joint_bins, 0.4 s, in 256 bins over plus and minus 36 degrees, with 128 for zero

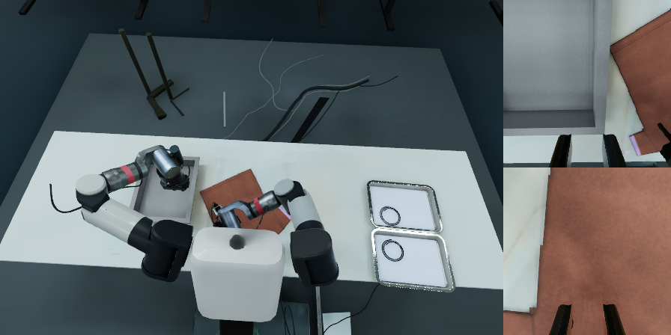R joints -87 -12 100 -94 -45 67 -8, 200 90 35, 17 12 -98, 60 -80 0, 25. L joints -76 92 -68 -115 87 69 43, 319 310 205, 0 0 -100, 0 -100 0, 25. Camera -166 -33 1343, 47 2 -88, 5 -100 1

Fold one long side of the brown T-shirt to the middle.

131 129 123 132 128 122 129 141 128 128 128 128 128 128 128 141
